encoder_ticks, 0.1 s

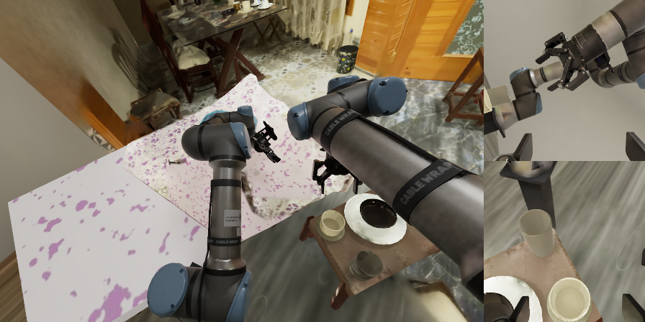R joints -49 -113 -80 -110 103 199, 416 -40 229, -55 -18 -82, -31 95 0, 87. L joints -71 -156 -52 -176 59 117, 546 210 193, -57 -74 35, 1 42 91, 87. Camera 70 2 785, 51 41 -75, 41 -89 -20
1490,767,1135,797,3218,4311,87,1245,276,1458,45,2725,3379,87

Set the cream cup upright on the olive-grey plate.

done
